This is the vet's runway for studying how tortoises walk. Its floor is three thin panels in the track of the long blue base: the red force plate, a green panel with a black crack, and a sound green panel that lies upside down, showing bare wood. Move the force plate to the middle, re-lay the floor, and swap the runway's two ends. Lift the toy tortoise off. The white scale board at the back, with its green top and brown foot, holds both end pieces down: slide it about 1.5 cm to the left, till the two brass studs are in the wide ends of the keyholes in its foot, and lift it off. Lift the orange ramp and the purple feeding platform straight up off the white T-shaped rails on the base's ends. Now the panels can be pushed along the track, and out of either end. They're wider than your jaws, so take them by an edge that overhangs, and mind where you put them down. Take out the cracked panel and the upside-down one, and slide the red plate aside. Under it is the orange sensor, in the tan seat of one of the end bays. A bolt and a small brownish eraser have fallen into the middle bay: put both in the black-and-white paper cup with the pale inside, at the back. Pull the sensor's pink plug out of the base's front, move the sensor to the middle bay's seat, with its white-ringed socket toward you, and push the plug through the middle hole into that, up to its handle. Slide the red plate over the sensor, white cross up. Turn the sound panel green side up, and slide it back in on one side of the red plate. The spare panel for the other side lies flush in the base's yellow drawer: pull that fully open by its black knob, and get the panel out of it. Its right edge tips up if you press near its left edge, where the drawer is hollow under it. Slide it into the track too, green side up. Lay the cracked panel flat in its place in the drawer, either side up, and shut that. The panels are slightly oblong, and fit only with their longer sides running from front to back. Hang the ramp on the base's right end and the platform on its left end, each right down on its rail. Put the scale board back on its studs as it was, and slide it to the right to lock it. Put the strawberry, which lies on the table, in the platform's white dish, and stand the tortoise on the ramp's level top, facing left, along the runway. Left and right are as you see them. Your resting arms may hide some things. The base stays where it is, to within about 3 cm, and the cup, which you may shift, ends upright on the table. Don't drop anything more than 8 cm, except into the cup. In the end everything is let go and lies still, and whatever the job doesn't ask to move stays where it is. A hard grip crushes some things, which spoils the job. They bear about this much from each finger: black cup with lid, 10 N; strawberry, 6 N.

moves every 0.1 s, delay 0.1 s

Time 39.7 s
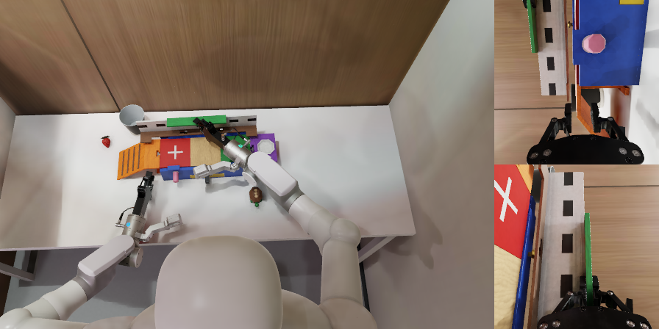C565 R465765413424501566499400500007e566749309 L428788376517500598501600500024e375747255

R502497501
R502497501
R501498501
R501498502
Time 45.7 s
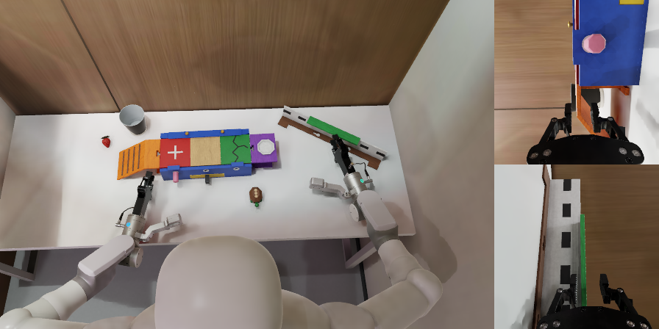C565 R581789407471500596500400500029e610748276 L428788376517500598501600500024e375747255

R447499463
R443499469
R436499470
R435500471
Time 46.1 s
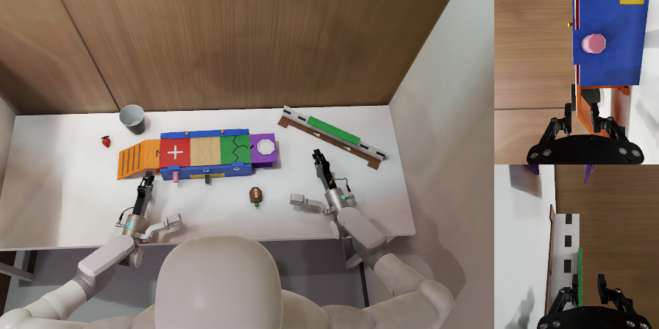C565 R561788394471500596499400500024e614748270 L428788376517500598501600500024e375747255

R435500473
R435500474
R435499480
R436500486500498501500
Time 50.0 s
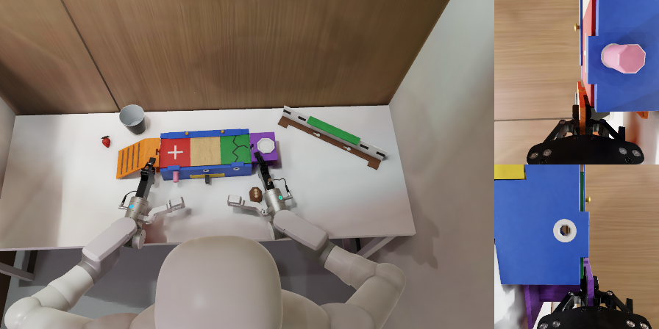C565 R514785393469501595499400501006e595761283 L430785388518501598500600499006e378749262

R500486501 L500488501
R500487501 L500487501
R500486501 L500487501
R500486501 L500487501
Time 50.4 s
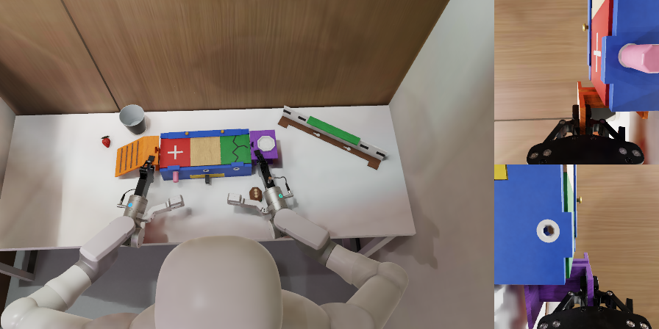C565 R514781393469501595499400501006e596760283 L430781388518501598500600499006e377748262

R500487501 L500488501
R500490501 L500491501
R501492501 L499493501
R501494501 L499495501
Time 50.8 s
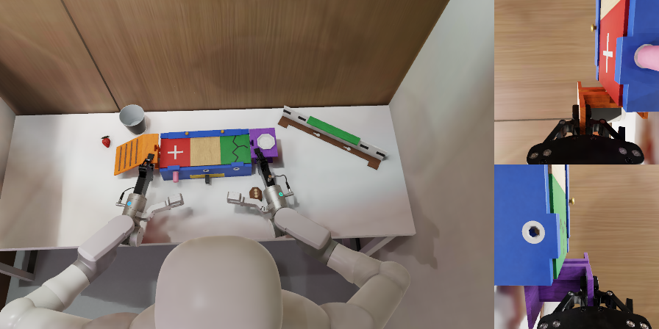C565 R514778393469501595500400501006e596759283 L430778388518501598500600499006e377747262

R501495501 L499496501
R501496501 L499497501
R501496501 L499497501
R500497501 L500498501
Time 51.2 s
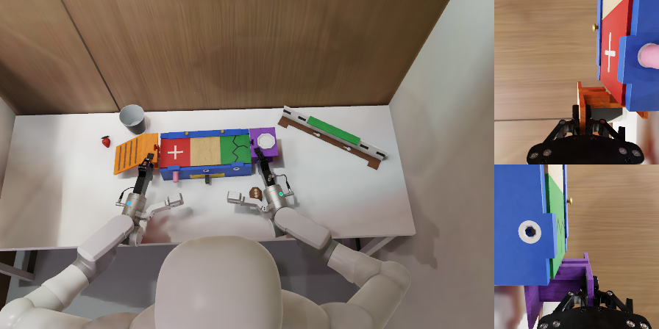C565 R514777393469501595500400501006e597759283 L430777388518500598500600500006e376746262

R500498501
hold
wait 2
R504499501 L496499500
R509498501 L492498499
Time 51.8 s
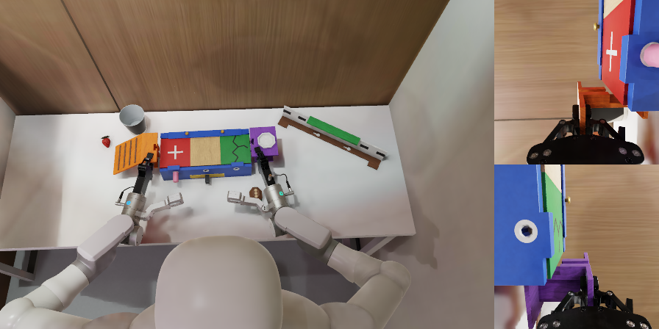C565 R514777394469500595500400500006e597759283 L430777389518500598500600500006e376746261

R528501505 L473501497
R543505507 L458504496
R558510510 L442510496
R562513511 L438512495
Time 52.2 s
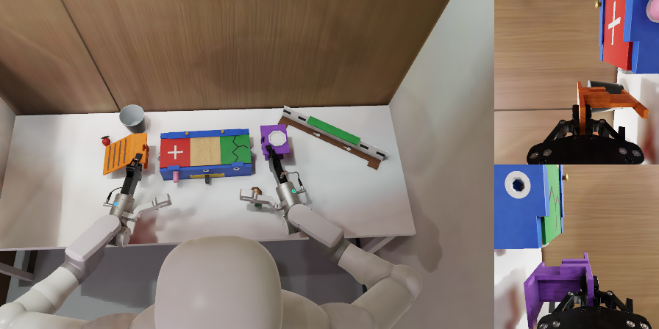C565 R526777396468500595500400500006e602756280 L418777388519499598501600500006e374742259

R553516510 L447517496
R541519507 L459519497
R520521503 L479520498
R510521501 L492521498
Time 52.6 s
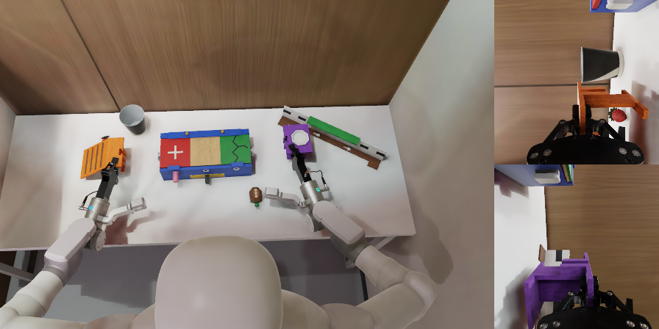C565 R544783399469500595500400499006e608752276 L400783387518499598500600501006e372739256

R500515499 L501515498
R499510499 L501510499
R499505499500500500519 L501504499500501500519
R499503499500500500519 L501503499500501500519
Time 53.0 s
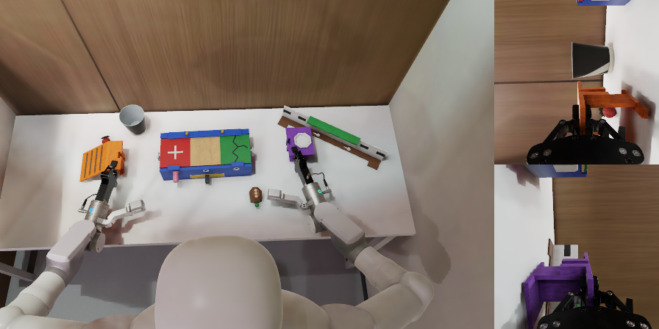C565 R546787399470500595500400500007e607754276 L399787387518500598500600500007e373742257

R499503499499500500516 L500502499500500500515
R500503499 L500502499
R499503499 L501502499
R500502499 L501502499
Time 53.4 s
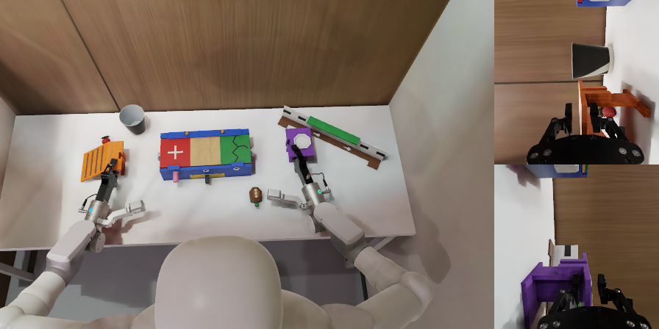C565 R545787399469500595500400500024e607754276 L399788386518499598500600501023e373741257

R500503499 L501502499
R500503499 L501502499
R500503499 L501502499
R500503499 L500502499
R500502499 L500502499
R500502499
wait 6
Le497488509
Le494477519
L499497502e495474522
L500496502
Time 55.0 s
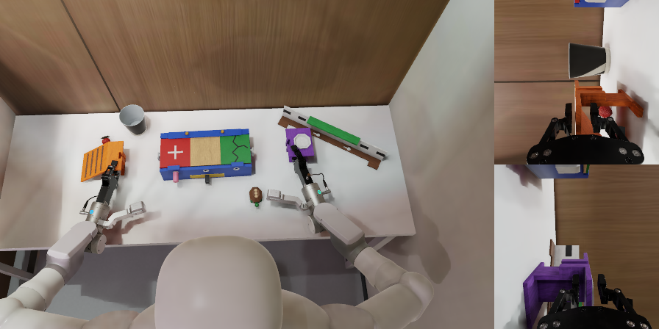C565 R545787399470500595500400500024e607754276 L399789386518500598501600500023e372737261

L501496502
L499498501
hold
hold
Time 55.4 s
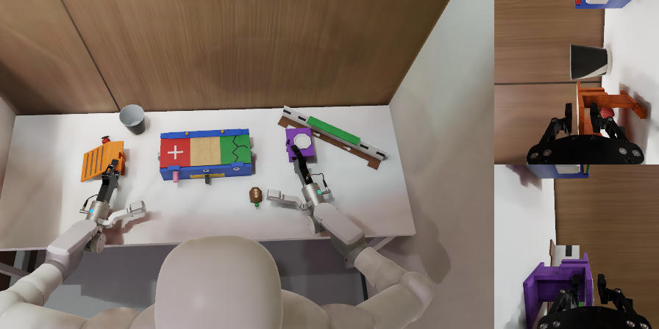C565 R545787399470500595500400500024e607753275 L399788386518500598500600500023e371734263

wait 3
R502500496 L498499494
R503500492 L498499489
R506498483 L501500477498501498500
R508497476 L504500468497501496500
R507497479 L519503465492502487508
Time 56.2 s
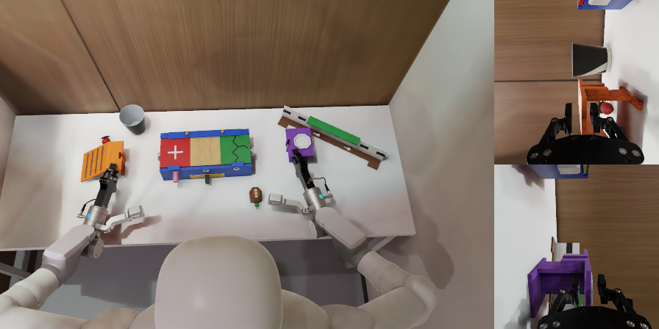C565 R547787394470501595499400501024e609752273 L399787380519500598502600499023e370731260

R504498486 L535506466487503480508
R502498494 L550507469484504475505
R501498499 L554507471482503472500
R501498501 L559507478480501471500
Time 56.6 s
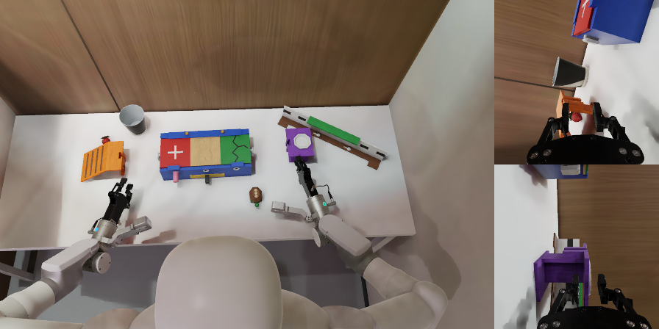C565 R548787389469501595499400501024e612750269 L413790368523513596531593480031e367726254

R501498501 L561506484479500471500
R501498501 L564504490479499470500
R501498501 L565503494478497471500
R500498501 L564503501478495472500
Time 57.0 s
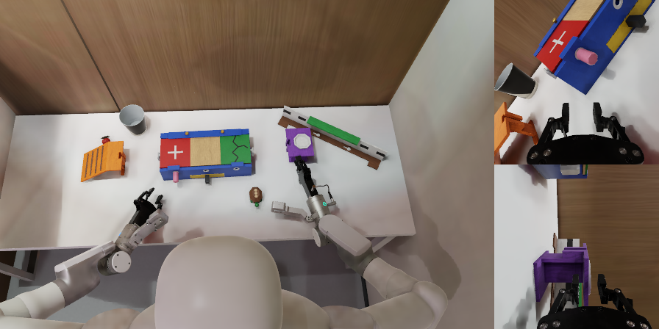C565 R548787389469501595499400501024e612750269 L436794361530532590567561456031e368728256

L564502506478494473500
L561501513479493476500
L558500518480493478500
L541498516486494485500
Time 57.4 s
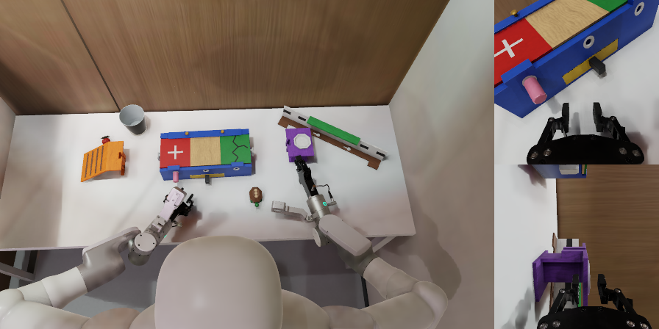C565 R549787389470501595499400501024e612750269 L460797364536549580586515452031e374738266

L527498511492496491500
L512499506497498496500
L505498503
L500498501
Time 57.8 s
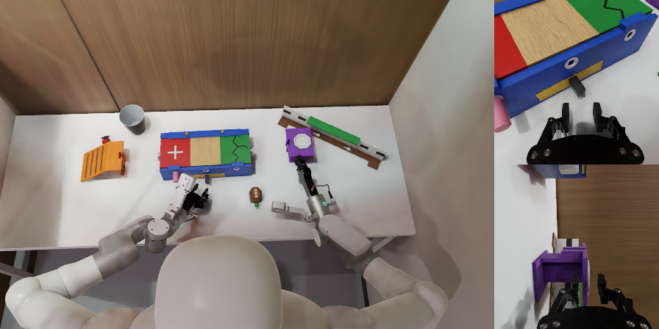C565 R549787389470501595499400501024e612750269 L469797367538553576590500455031e379744273

hold
hold
L503501503
L504503506
L508508512
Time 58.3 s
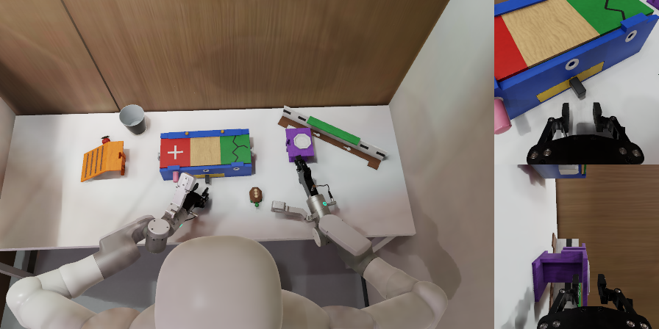C565 R548787389470501595500400500024e612750269 L469798368538553576590500456031e380745274

L510511516
L511511515
L508510513
L506507509
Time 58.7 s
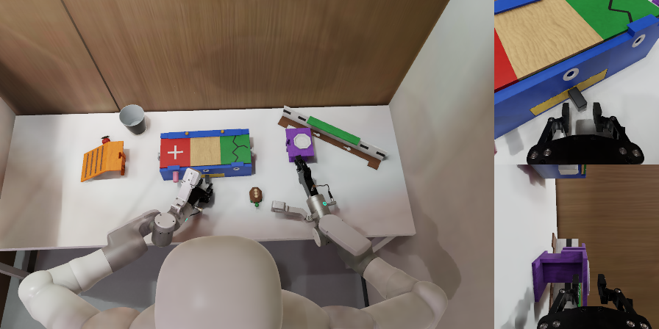C565 R548787389470501595500400500024e612750269 L472802374537553576590500456031e384748277

L504504506
L503501503500500499469
L502500501500500499469
L503499499500500499480
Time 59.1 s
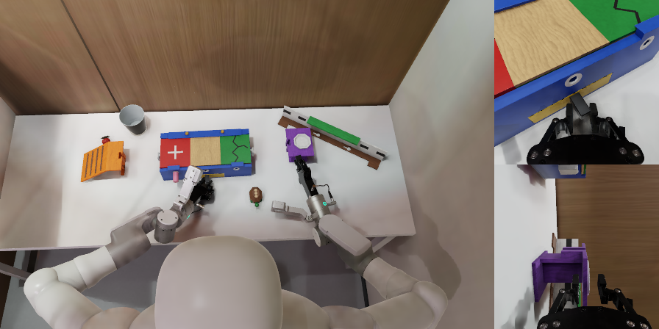C565 R548787389470501595500400500024e612750269 L473803376537553576590500456021e386749279

L503499499500500500480
L503499499500501500480
L503499499
L503499499
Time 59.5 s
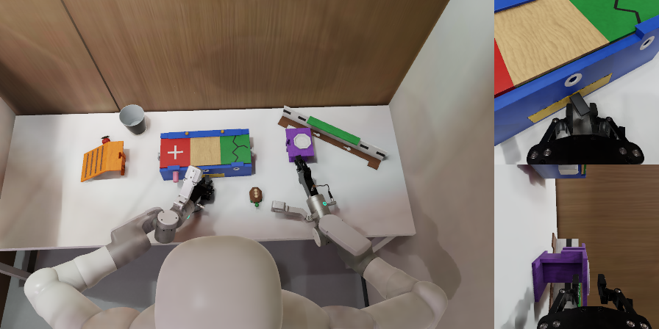C565 R548787389470501595500400500024e612750269 L473803376537553576590500457021e386749279

L503499499
L503499499
L503499499
L503500499
L503500499
L503499499
L503499495
L503500491
L504500481
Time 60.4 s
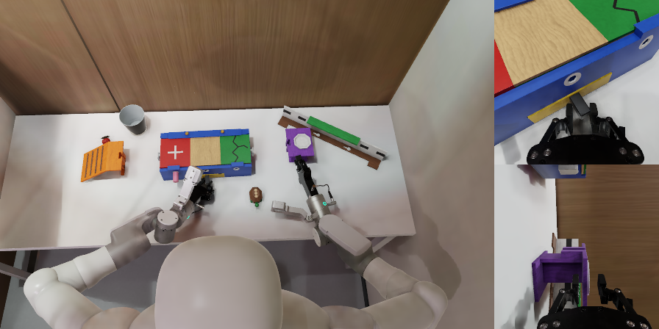C565 R548787389470501595500400500024e612750269 L473803375537553576590500456021e385749278

L505500473
L505500469
L505499467
L505499466
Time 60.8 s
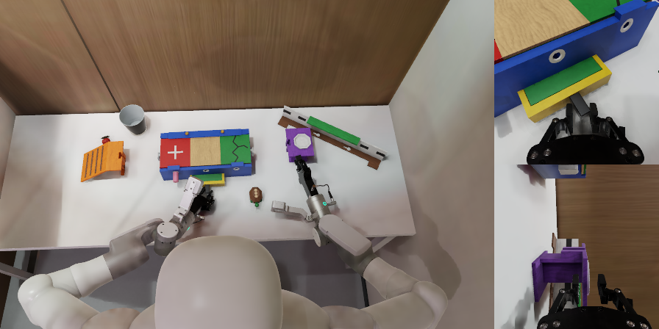C565 R548787389470501595500400500024e612750269 L473803366537553576590501456021e383748274

L505500467
L505500468
L505499467
L505499471
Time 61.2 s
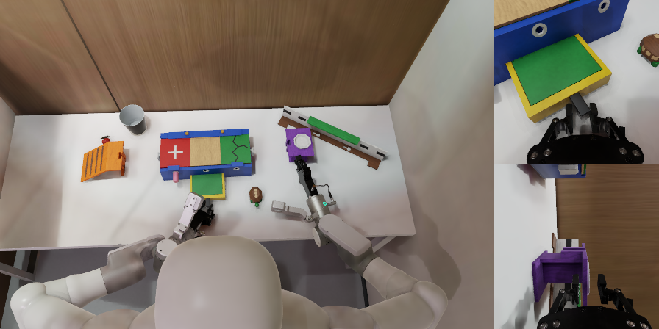C565 R548787389470501595500400500024e612750269 L474803353537553576590501456021e380748269

L505500476
L504499484
L504499488
L504499491
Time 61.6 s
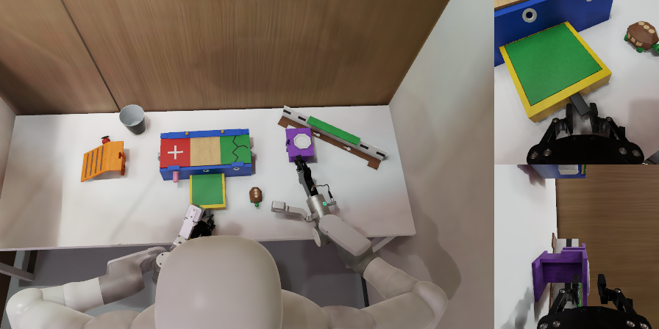C565 R548787389470501595500400500024e612750269 L475803346537553576590501456021e378747266

L504499493
L504499496500500499518
L504499497500500499518
L503499498500500499515
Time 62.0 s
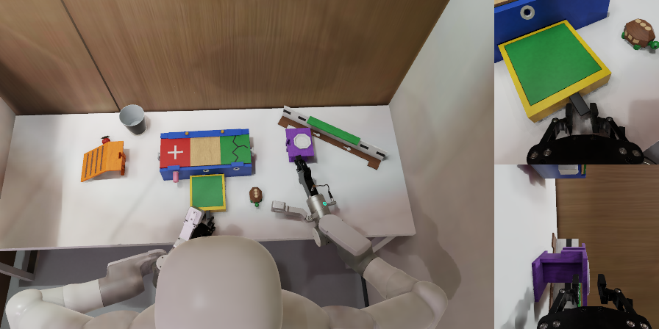C565 R548787389470501595500400500024e612750269 L475803344537553576590500456028e378747266

hold
L498501500
L498501500
L498501500
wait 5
R493500495500498498500 L500496496
R486501491499497497500 L501492493
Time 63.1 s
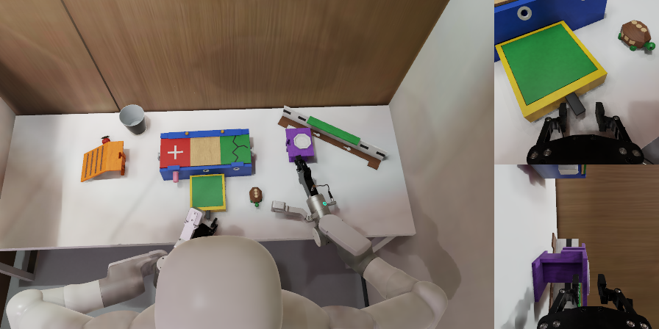C565 R548787389469501595499400500024e612750269 L476803344537553576590500456037e378747265

R470503479497493494500 L500482494498505500500
R458504471496490491500 L497473497497508501500
R450504466496487489500 L488468523496518504463
R448504464496487489500 L484470541493527506463
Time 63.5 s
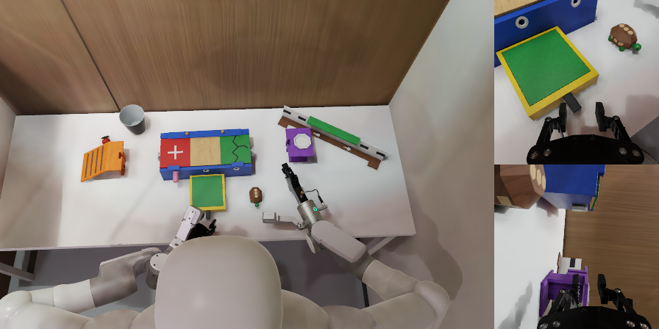C565 R535788380459508591488401503024e613749270 L476796341545557569584498446032e375741265

R448503464496487489500 L471481562495528509475
R447503463497486489500 L474494561496527508494
R468501478499492494500 L482501542497518506500
R468502478499491494500 L488504529498511505500
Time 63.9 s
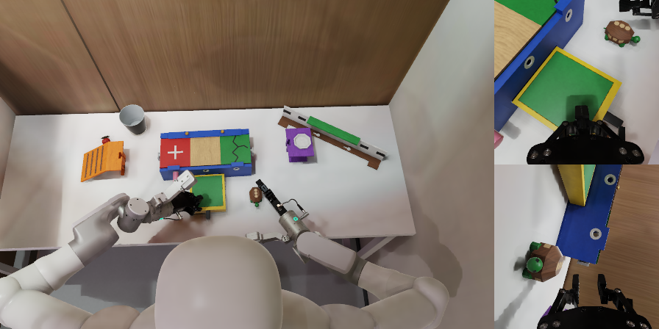C565 R515790367446519582472404504024e613748272 L469792359561567542558499418000e374732273

R457504471498488489500 L493509521498510504500
R447502464498486489500 L496506513499506502500
R449501465499486490500 L498500506
R463501474499489493500
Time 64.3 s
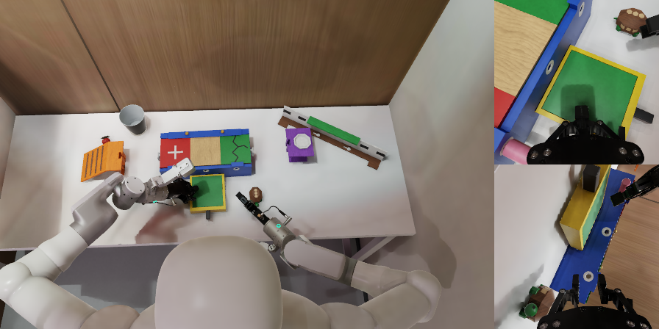C565 R499791356437529572458409500024e610749276 L466795366562571534548500412000e378731280

R475500483500493496500
R489500492500497498500
R495500495
hold
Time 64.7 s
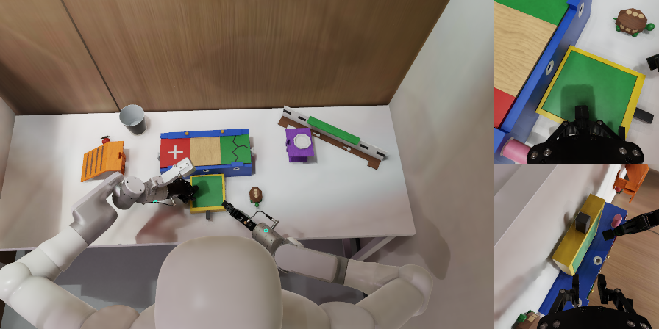C565 R490791350433533567453412497024e607751279 L466794366562571534548500412000e378731280

hold
hold
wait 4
L501503501
L500505501
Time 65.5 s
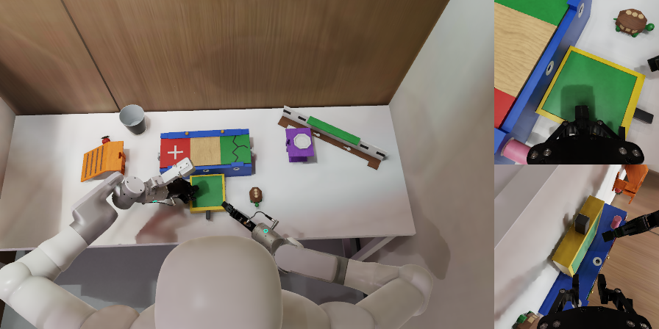C565 R490791350433533567453412497024e607751279 L466794366562571534548500412000e378731281

L500509501
L500512501
L500512500
L500511499
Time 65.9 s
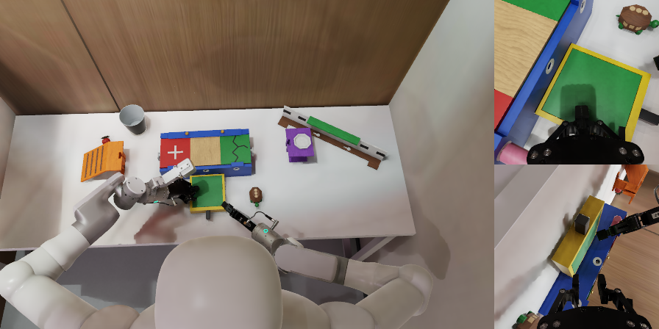C565 R490791350433533567453412497024e607751279 L466797366562571534548500412000e378732281

L500509499
L500508498
L499506499
L499505499
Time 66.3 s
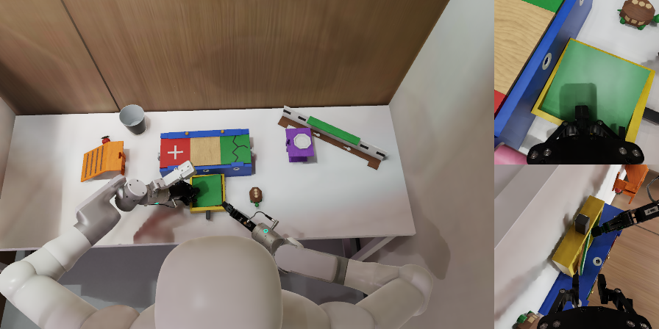C565 R490791350433533567453412497024e607751279 L466800366562571534548500412000e379733281

L500503500
L500502500
L500502499
L500502499
L500502499
L500502499
L500502499
L500502499
R498501502
R497502504
R493503508
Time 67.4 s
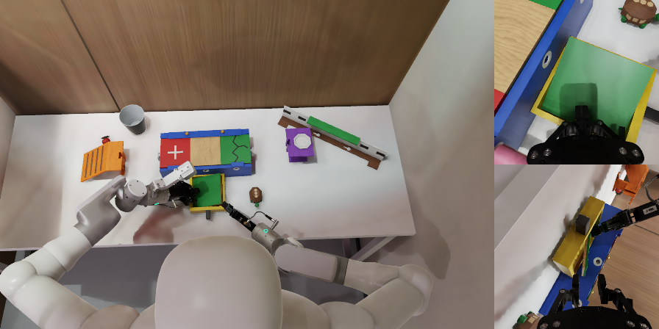C565 R490792350433533566453412497024e607751280 L466801366562571534548500412000e379734281

R490503512
R489503512
R490503512
R491502510
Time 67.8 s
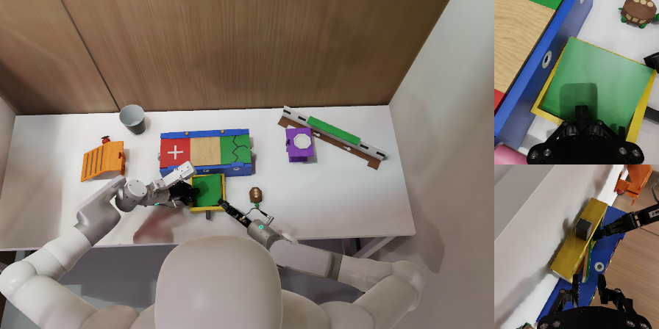C565 R486793354433533566453412497024e603753282 L466801366562570534548500412000e379734281

R492501508 L500502499
R492498506 L500502499
R493496504 L500502499
R495495502 L500502499
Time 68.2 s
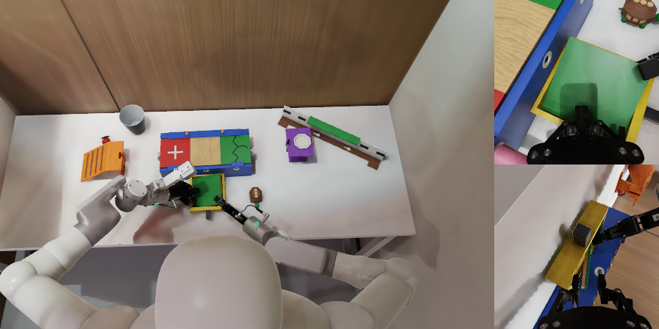C565 R484794356433534566453412497024e601754284 L466801366562570534548500412000e379734281

R494495501 L500502499
R494495500501499501476 L500502498
R495495500501499501476 L500502498
R495494499501499501486 L500502498
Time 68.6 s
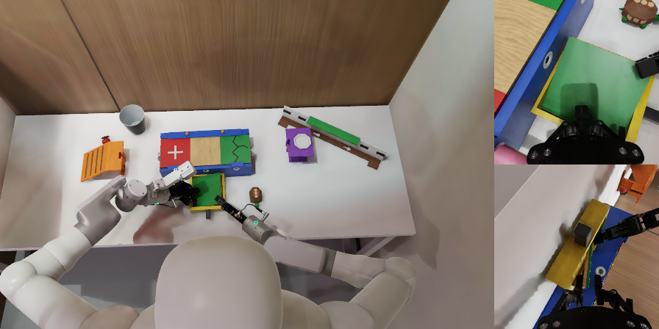C565 R483794357434534567452412498011e600755285 L466801366562570534548500412000e379734281

R496496500501499501494 L500502498
R496496500501499501494 L500502498
R497496500500500501494 L500502498
R497497500 L500502498
